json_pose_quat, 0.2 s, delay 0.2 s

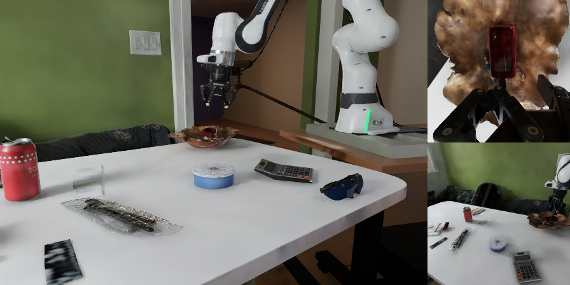R 496 -135 129, 10 -7 -99, -87 49 -12, 48. Camera 769 948 239, -23 -95 -20, -97 24 0
{"arm": {"position": [0.496, -0.135, 0.129], "rotation": [0.027, -0.504, 0.861, -0.055], "gripper": 0.048}}

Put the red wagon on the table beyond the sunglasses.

{"arm": {"position": [0.508, -0.157, 0.127], "rotation": [0.029, -0.521, 0.852, -0.047]}}
